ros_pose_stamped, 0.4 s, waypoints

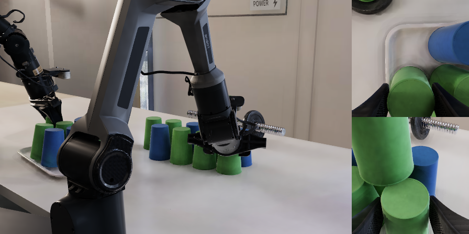R 429 -214 60, 78 45 -44, 50 -87 0, 49. L 247 225 84, 37 -3 -93, -15 -99 -2, 45. Camera -298 -728 321, 71 67 -21, 68 -73 0
right_pose: {position: {x: 0.4289, y: -0.2136, z: 0.0602}, orientation: {x: -0.819, y: -0.217, z: -0.514, w: 0.136}}
right_gripper: {position: 0.0491}
left_pose: {position: {x: 0.2468, y: 0.2248, z: 0.0844}, orientation: {x: 0.979, y: -0.074, z: 0.192, w: 0.003}}
left_gripper: {position: 0.0454}

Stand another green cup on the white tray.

right_pose: {position: {x: 0.4287, y: -0.2135, z: 0.0600}, orientation: {x: -0.819, y: -0.217, z: -0.514, w: 0.136}}
right_gripper: {position: 0.0447}
left_pose: {position: {x: 0.2475, y: 0.2253, z: 0.0961}, orientation: {x: 0.979, y: -0.074, z: 0.192, w: 0.003}}
left_gripper: {position: 0.0604}
